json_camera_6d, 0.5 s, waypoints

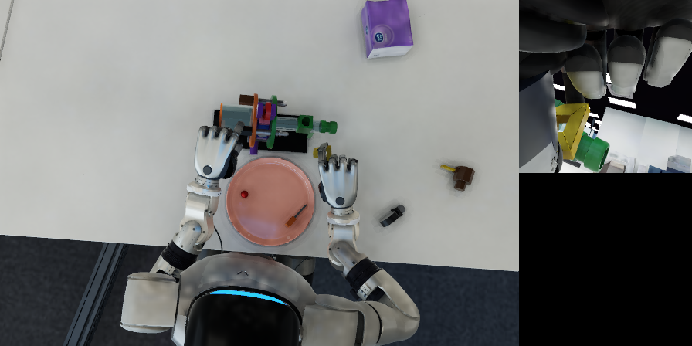R 138 -38 823, 0 -69 72, 18 71 68, 36, tips -14 -73 126, -14 -122 125, -1 -82 78, 13 -84 74, 29 -88 66. L -35 -80 786, 66 -49 56, 1 -75 -66, 18, tips 22 76 131, 19 106 131, 20 80 83, 32 82 74, 44 86 63. Camera 899, 0 -12 -99
{"right": {"position": [0.138, -0.038, 0.823], "rotation": [0.984, -0.128, -0.128, 0.181, 0.708, 0.683], "gripper": 0.036, "thumb": [-0.014, -0.073, 0.126], "index": [-0.014, -0.122, 0.125], "middle": [-0.001, -0.082, 0.078], "ring": [0.013, -0.084, 0.074], "little": [0.029, -0.088, 0.066]}, "left": {"position": [-0.035, -0.080, 0.786], "rotation": [-0.747, -0.445, 0.494, 0.009, -0.750, -0.661], "gripper": 0.018, "thumb": [0.022, 0.076, 0.131], "index": [0.019, 0.106, 0.131], "middle": [0.020, 0.080, 0.083], "ring": [0.032, 0.082, 0.074], "little": [0.044, 0.086, 0.063]}}

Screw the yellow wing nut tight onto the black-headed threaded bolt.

{"right": {"position": [0.106, -0.058, 0.803], "rotation": [0.981, -0.127, 0.144, -0.029, 0.643, 0.765], "gripper": 0.000, "thumb": [-0.014, -0.073, 0.126], "index": [-0.014, -0.122, 0.125], "middle": [-0.001, -0.082, 0.078], "ring": [0.013, -0.084, 0.073], "little": [0.029, -0.088, 0.066]}, "left": {"position": [-0.035, -0.080, 0.786], "rotation": [-0.747, -0.445, 0.494, 0.009, -0.750, -0.661], "gripper": 0.000, "thumb": [0.022, 0.076, 0.131], "index": [0.019, 0.106, 0.131], "middle": [0.020, 0.080, 0.082], "ring": [0.032, 0.082, 0.074], "little": [0.044, 0.086, 0.063]}}
